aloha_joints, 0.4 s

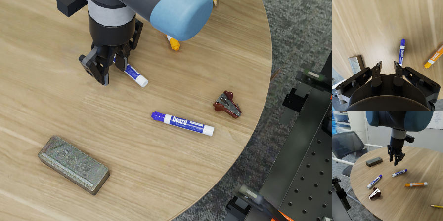R joints -189 -51 94 -133 -81 -1, 670 72 80, 1 16 -99, -13 -98 -16, 39. Camera 342 401 855, 23 -36 -90, -84 -54 0
[-3.294, -0.882, 1.641, -2.315, -1.414, -0.018, 0.45]

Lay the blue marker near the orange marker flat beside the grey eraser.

[-3.311, -0.838, 1.579, -2.309, -1.573, 0.002, 0.43]
